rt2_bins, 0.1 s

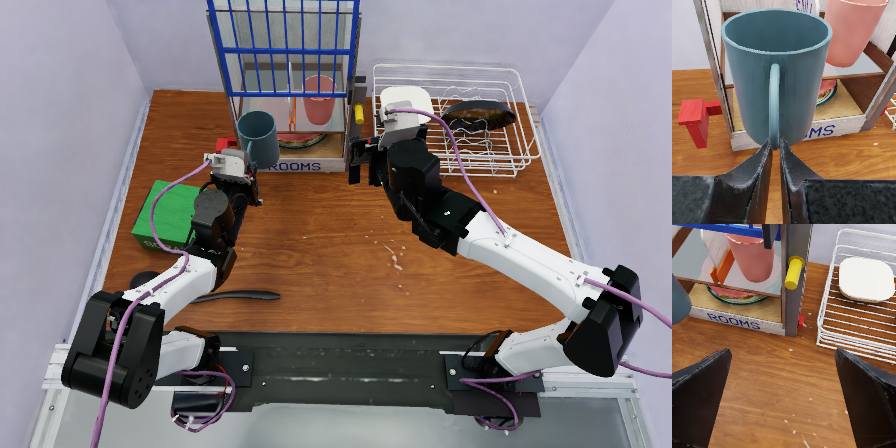R 353 -28 294, 95 25 -20, 26 -96 2, 85. L 375 218 193, 98 -17 3, -17 -98 4, 5. Camera -168 68 934, 49 -3 -87, 1 -100 5

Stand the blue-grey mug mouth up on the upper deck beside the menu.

0 128 128 129 128 127 128 0 128 128 129 127 128 128 255
